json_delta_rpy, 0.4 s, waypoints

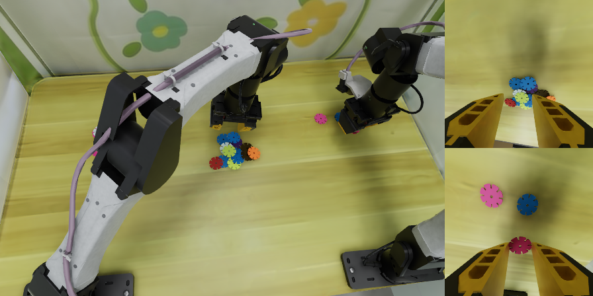R 312 -309 46, -1 0 -100, 25 -97 0, 32. L 328 -5 56, -2 12 -99, -10 -99 -11, 42. Camera -5 69 621, 44 -8 -90, -9 -99 5

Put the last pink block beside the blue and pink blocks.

{"right": {"position": {"x": -0.4, "y": -0.2, "z": -13.9}, "rotation": {"roll": 0.0, "pitch": 0.1, "yaw": -0.1}, "grip": 0.27}, "left": {"position": {"x": -6.1, "y": -12.6, "z": -20.6}, "rotation": {"roll": -1.7, "pitch": 1.5, "yaw": 15.8}}}
